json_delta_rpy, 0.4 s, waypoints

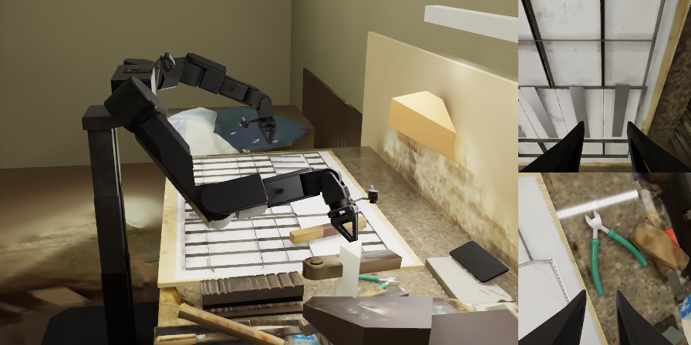R 565 -448 100, 31 -39 -87, -38 -89 26, 29. L 490 507 89, 13 -1 -99, 2 100 -1, 43. Camera 129 -1758 781, 13 93 -34, 99 -14 0

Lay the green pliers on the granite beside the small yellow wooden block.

{"right": {"position": {"x": -3.6, "y": -2.7, "z": -3.2}, "rotation": {"roll": -0.8, "pitch": 0.4, "yaw": 0.2}, "grip": 0.30}, "left": {"position": {"x": 0.6, "y": -0.1, "z": -0.4}, "rotation": {"roll": 0.2, "pitch": -0.3, "yaw": 0.1}, "grip": 0.44}}
